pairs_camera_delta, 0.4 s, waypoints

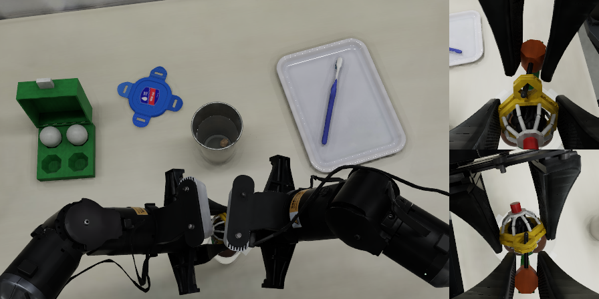R 30 103 676, -49 22 84, 10 -95 30, 16. L -5 112 703, 74 8 67, 15 95 -28, 43. Camera 914, 0 -31 -95

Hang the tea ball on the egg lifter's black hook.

R: position x=-2 y=-1 z=-1 rotation rx=-0.1 ry=-0.4 rz=+0.2 grip=-5 | L: position x=+2 y=+0 z=+1 rotation rx=+0.2 ry=+1.2 rz=-0.5 grip=-6
